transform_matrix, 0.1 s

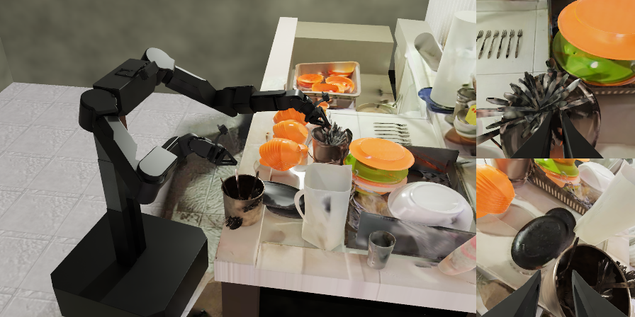R 444 -48 187, 78 35 -52, 57 -75 33, 35. L 708 362 175, 78 11 -62, 14 -99 1, 11. Camera 965 -1397 1189, -29 77 -56, 94 35 0
right matrix: 0.277 0.567 0.776 0.444 0.557 -0.752 0.351 -0.048 0.783 0.335 -0.524 0.187; gripper: 0.035
left matrix: 0.609 0.142 0.780 0.708 0.091 -0.990 0.108 0.362 0.788 0.005 -0.616 0.175; gripper: 0.011

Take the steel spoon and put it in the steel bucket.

right matrix: 0.273 0.571 0.774 0.446 0.564 -0.747 0.353 -0.049 0.780 0.340 -0.526 0.184; gripper: 0.036
left matrix: 0.602 0.143 0.786 0.711 0.095 -0.990 0.107 0.363 0.793 0.010 -0.609 0.171; gripper: 0.000
